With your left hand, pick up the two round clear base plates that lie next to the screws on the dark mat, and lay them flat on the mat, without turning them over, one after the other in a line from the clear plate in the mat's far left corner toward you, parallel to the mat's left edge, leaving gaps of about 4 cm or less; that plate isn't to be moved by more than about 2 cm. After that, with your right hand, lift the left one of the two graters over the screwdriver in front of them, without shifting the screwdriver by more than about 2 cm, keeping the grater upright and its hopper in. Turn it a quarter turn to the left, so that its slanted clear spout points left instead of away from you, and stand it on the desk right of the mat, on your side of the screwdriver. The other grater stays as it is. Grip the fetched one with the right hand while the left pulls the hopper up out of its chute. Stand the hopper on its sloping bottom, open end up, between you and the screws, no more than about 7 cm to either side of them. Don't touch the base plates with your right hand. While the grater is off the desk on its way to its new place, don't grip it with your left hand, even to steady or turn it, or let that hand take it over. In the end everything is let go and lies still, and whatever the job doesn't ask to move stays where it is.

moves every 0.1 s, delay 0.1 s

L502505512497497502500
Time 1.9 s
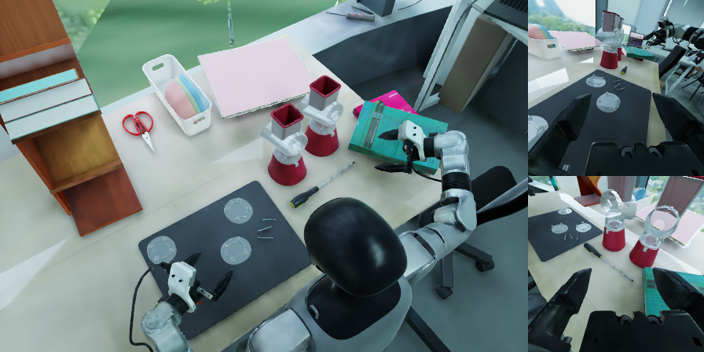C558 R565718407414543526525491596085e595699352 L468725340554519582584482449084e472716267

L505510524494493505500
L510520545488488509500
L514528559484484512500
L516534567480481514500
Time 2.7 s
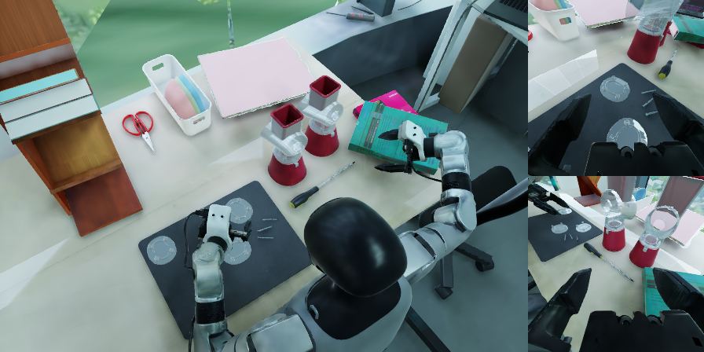C558 R565718407414543526525491596085e595699352 L476737375518551584598494483084e470722293

L502519519490492508500
L499510509495496505500
L500503505498499503500
L500500502
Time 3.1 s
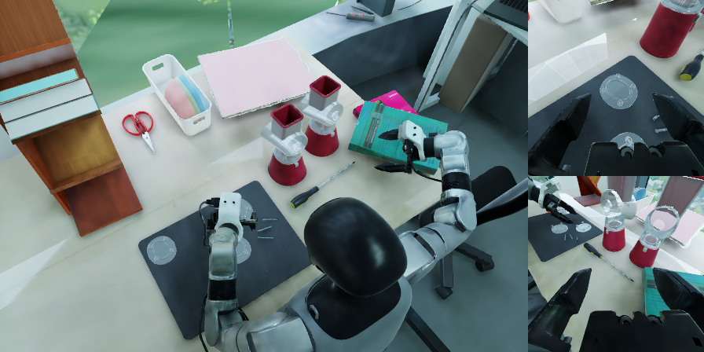C558 R565718407414543526525491596085e595699352 L477744381507561579600499492084e474722302

L500497503
L501497503
L501497503
L501496503
L501496503
L501496503
L501496503
L501496503
L501497502
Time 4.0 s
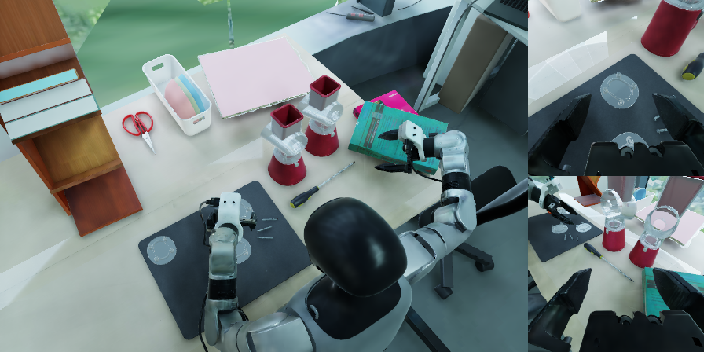C558 R565718407414543526525491596085e595699352 L476744381507561579600500492084e474722303

L501498501
L501498501
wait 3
L501506506
L501513511
L500520515
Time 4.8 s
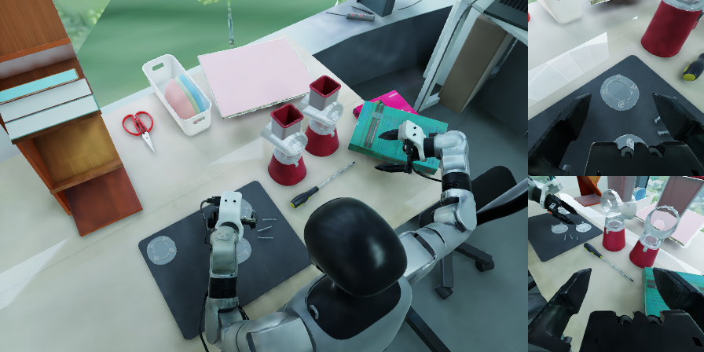C558 R565718407414543526525491596085e595699352 L476745382506561579600501492084e474722304

L500523516
L500522513
L500520509
L500514504
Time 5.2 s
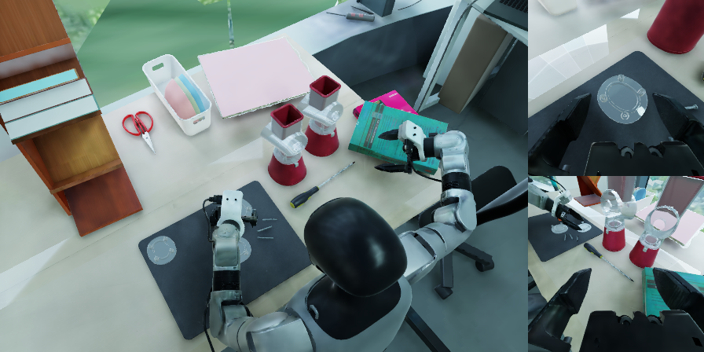C558 R565718407414543526525491596085e595699352 L476752387506561579600501492084e476722306

L501509502
L501504501
L501503500
L502503499499500500460
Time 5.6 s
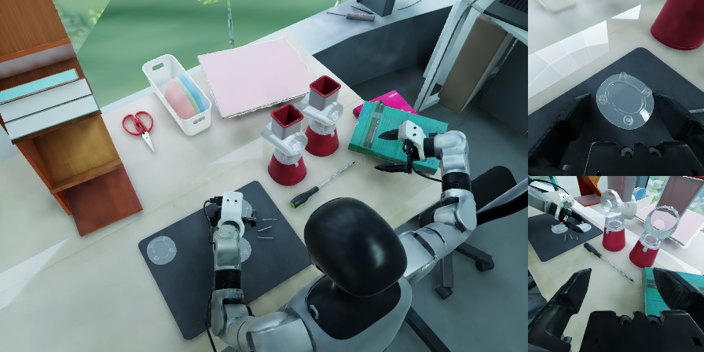C558 R565718407414543526525491596085e595699352 L476755388505560580600502492084e477723306

L502503499499500500460
L501503499499500500460
L501502498499500499460
L501503498499500499460
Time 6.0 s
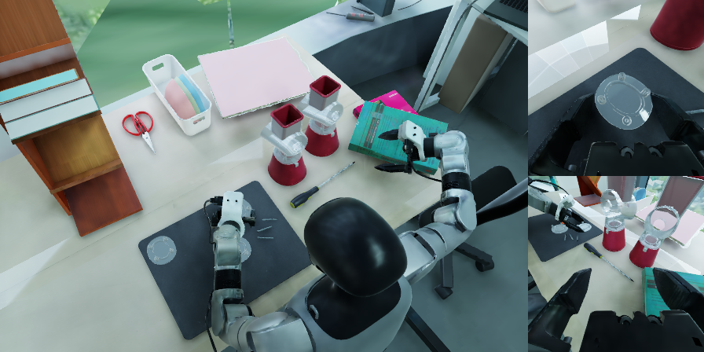C558 R565718407414543526525491596085e595699352 L476755388505560580600502492077e477723307

L501500498
L501498499
L501498499
hold
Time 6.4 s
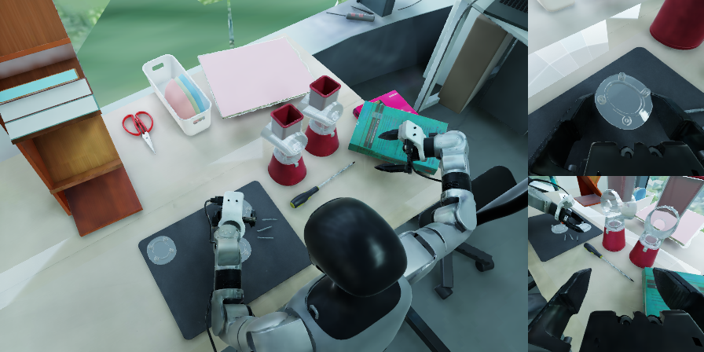C558 R565718407414543526525491596085e595699352 L477755388506561579600502492077e477723307

hold
hold
L500487500
L500474500
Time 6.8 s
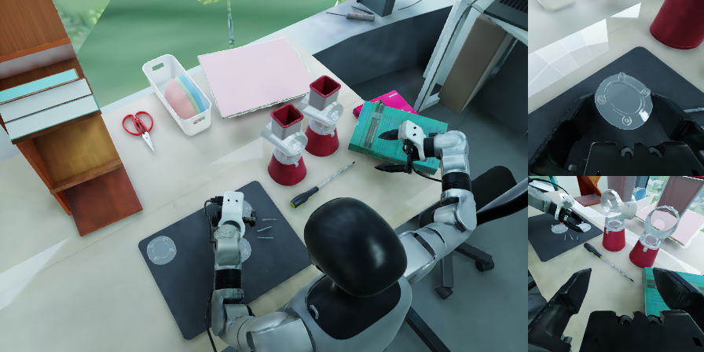C558 R565718407414543526525491596085e595699352 L476754387505561579600502492077e476722306

L489471485
L478476469500498499490
L466486452500496499490
L463491445501496498490
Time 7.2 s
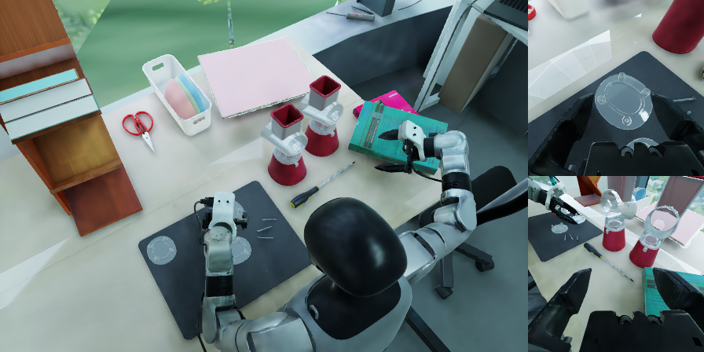C558 R565718407414543526525491596085e595699352 L470747380503562578600502494077e472721301

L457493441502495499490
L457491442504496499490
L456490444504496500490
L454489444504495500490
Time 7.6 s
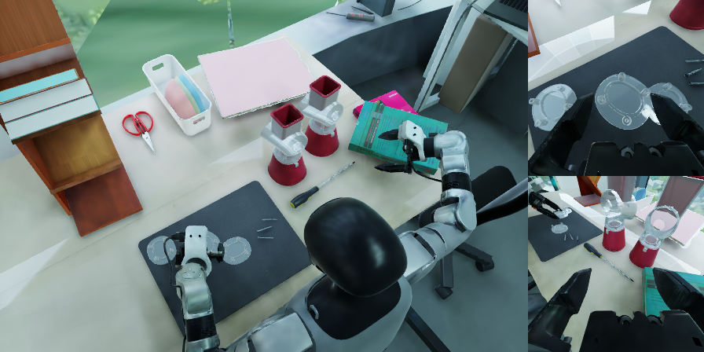C558 R565718407414543526525491596085e595699352 L455747357499564577600501501077e468719281

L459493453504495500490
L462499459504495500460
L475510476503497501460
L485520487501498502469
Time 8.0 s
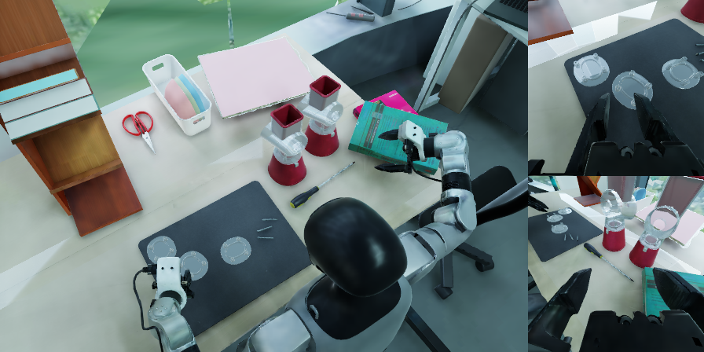C558 R565718407414543526525491596085e595699352 L443747342496561579600499505024e469715268

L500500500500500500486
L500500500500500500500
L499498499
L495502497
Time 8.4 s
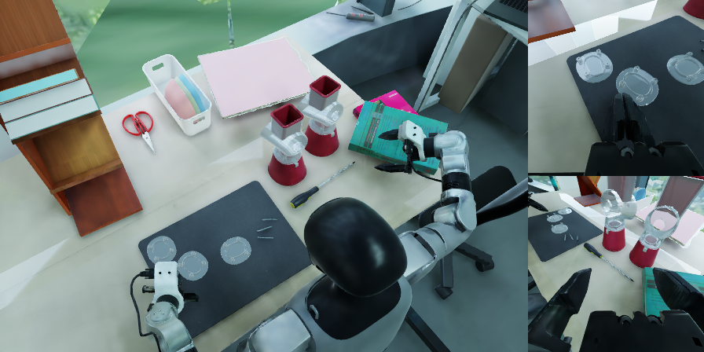C558 R565718407414543526525491596085e595699352 L442749341496560580600500505000e470716268

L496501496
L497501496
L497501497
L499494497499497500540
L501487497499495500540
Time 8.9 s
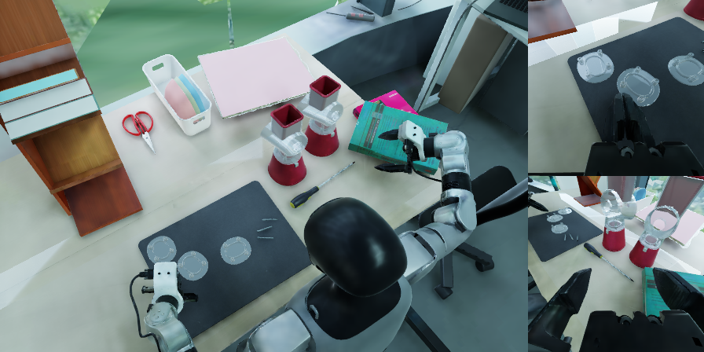C558 R565718407414543526525491596085e595699352 L441749341496560580600500505006e470716268

L508488498499489500540
L514494499499484500540
L516499499499483500539
L514501498498484500524
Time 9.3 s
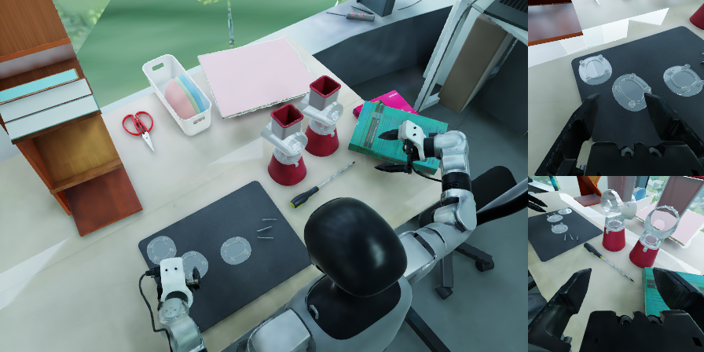C558 R565718407414543526525491596085e595699352 L445745342485559579598500519069e473718268

L509502497497488500508
L506502496497492500500
L502502496498496500500
L501503496
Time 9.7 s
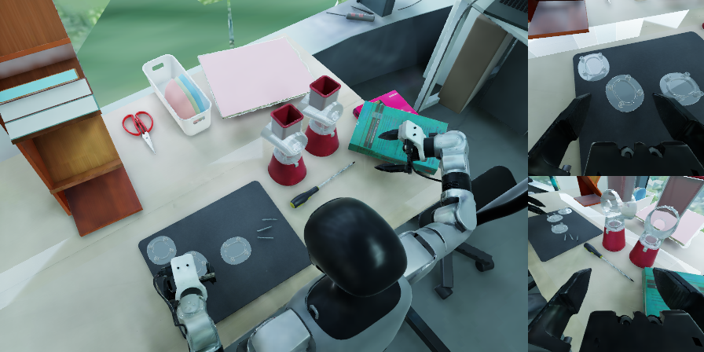C558 R565718407414543526525491596085e595699352 L449745343474560576595501531084e478722269

L500503497
L500503497
L500503497
L500503497
L500503497
L500503497
L500503497
L500503497
L500503497
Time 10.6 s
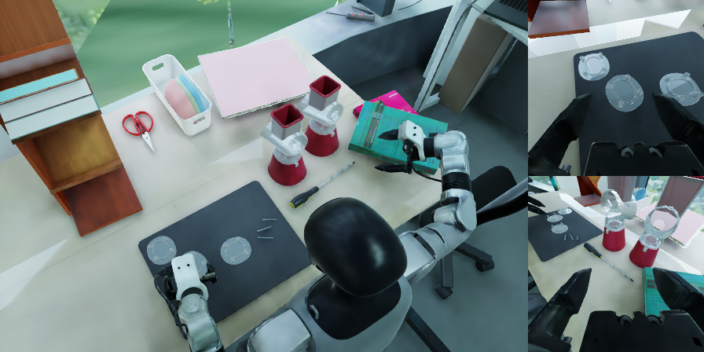C558 R565718407414543526525491596085e595699352 L449745343474560575595501532084e478723269

L500502498
L500501498
hold
hold
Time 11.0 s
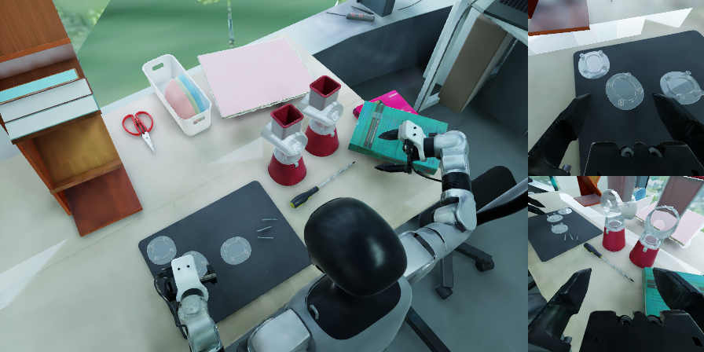C558 R565718407414543526525491596085e595699352 L449745342474561575595501532084e478723269

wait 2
L500508509
L500516518
L500524519
L499526514
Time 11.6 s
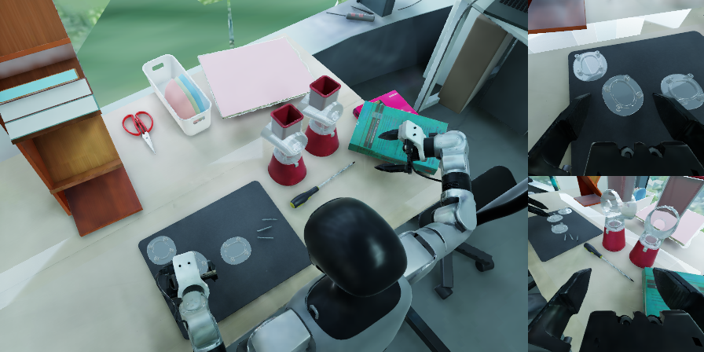C558 R565718407414543526525491596085e595699352 L449748346475561575595500532084e478724271

L499521508
L499515505
L500508502
L500503502
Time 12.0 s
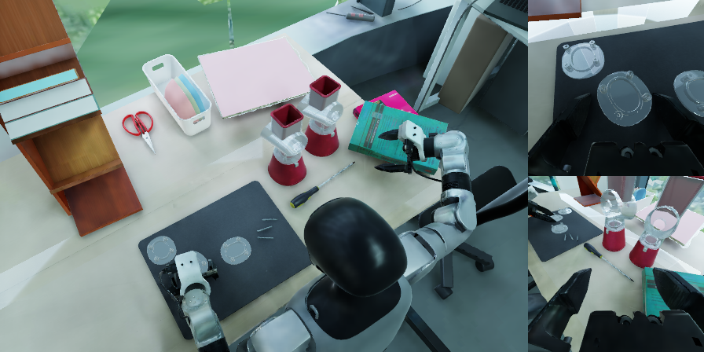C558 R565718407414543526525491596085e595699352 L448755348474561575594500533084e479725273

L501503500499501500460
L502503500499501500460
L501503500499500500460
L501503499499500500460
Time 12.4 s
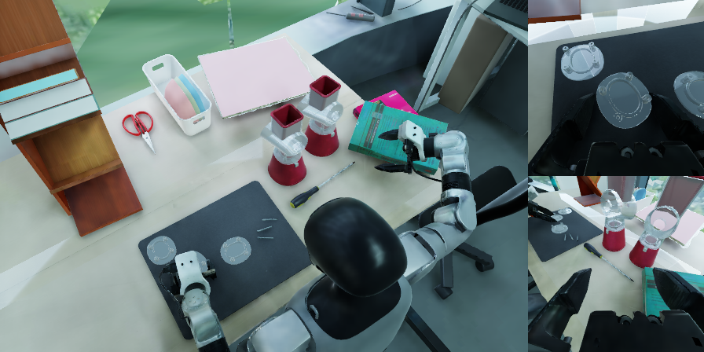C558 R565718407414543526525491596085e595699352 L448755349474560576595500532074e479725273

L501503500499500500460
L501502500
L501501500
L502501500
L502501500
hold
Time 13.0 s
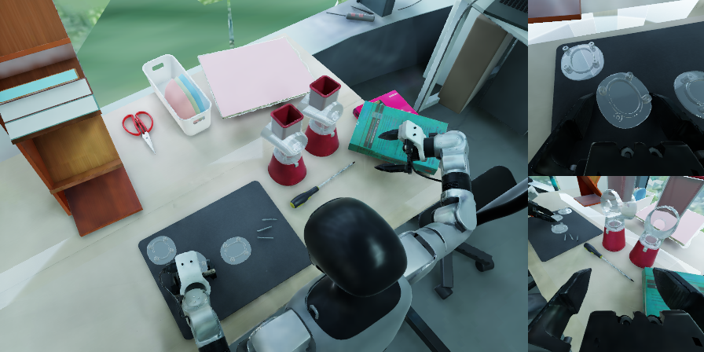C558 R565718407414543526525491596085e595699352 L448755349474560575595501533074e479725273

hold
hold
L501490500
L501478500
L491470491
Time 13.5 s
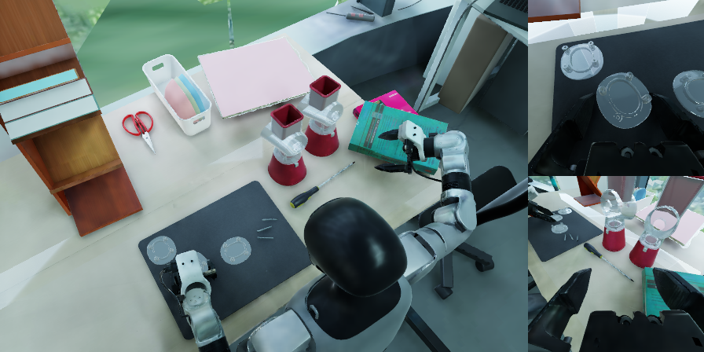C558 R565718407414543526525491596085e595699352 L449753348474562574595501532074e478724273

L481469482501501501490
L476486475
L475501475
L482512486
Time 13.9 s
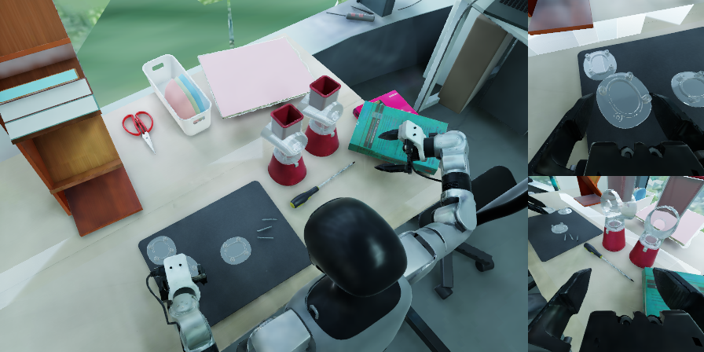C558 R565718407414543526525491596085e595699352 L443748340476563574595500531074e476721270

L487516495502500502490
L494514500502500502490
L497512500
L497505500
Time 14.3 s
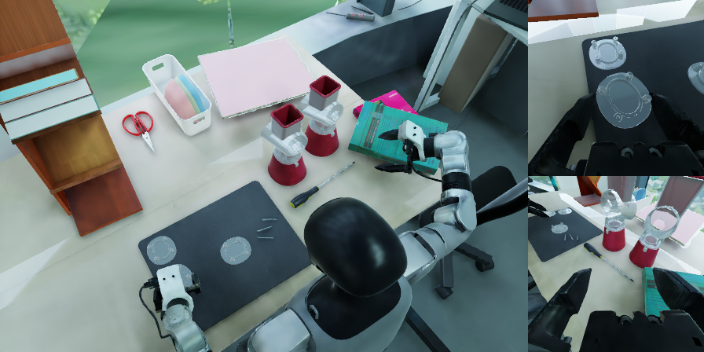C558 R565718407414543526525491596085e595699352 L441753339475561575595500531074e477721267

L497501500
L498499500500500502514
L498499500500500502512
L498499500500500501509
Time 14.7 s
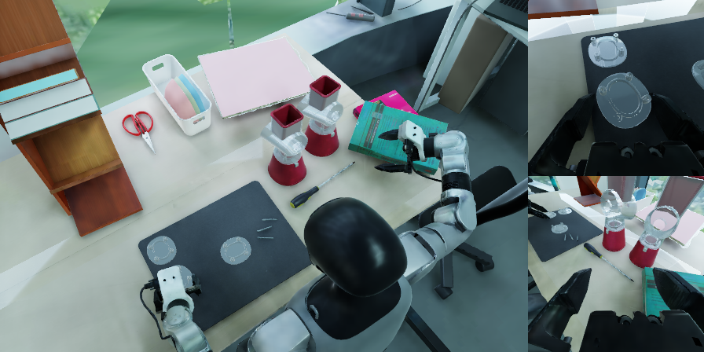C558 R565718407414543526525491596085e595699352 L440754339475561575595500531083e477721267

L498498500
L498498500
L498498500
L498498500
L498498500
L498498500
L498498500
L498498500
L498498500
L498499500
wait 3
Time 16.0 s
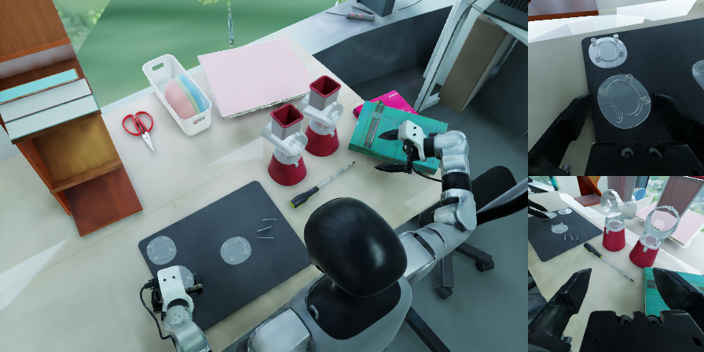C558 R565718407414543526525491596085e595699352 L440754339475561575595501531084e477721267

hold
L500489500
L500477500
L518475508500510500500
L535479515501520499500
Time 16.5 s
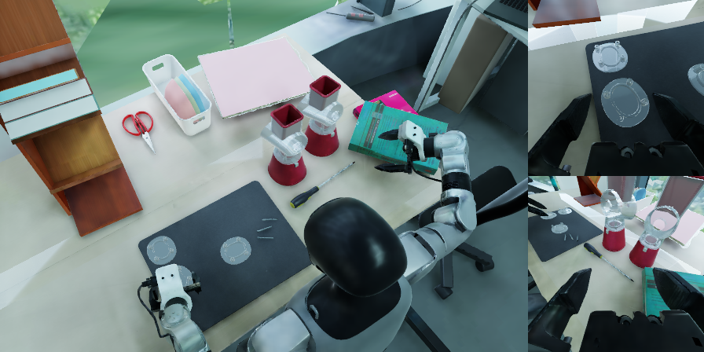C558 R565718407414543526525491596085e595699352 L440748340475561576596502529084e475720267

L549489520500528499500
L557497523500531498500
L557501523500531498500
L555503521500531499500
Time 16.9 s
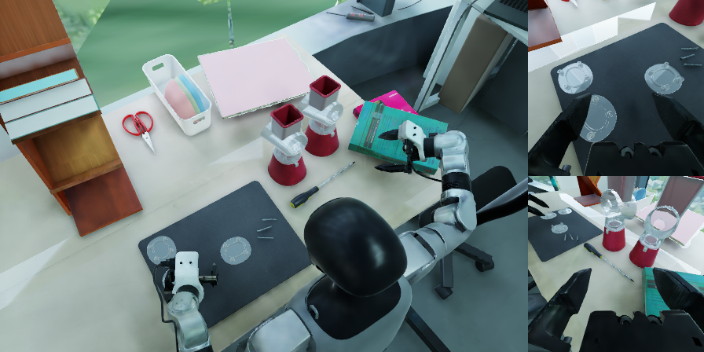C558 R565718407414543526525491596085e595699352 L455745346500560580600501499084e471717268

L547504517499526500500
L539505513499522500500
L528504508499515499500
L519504505499510499500
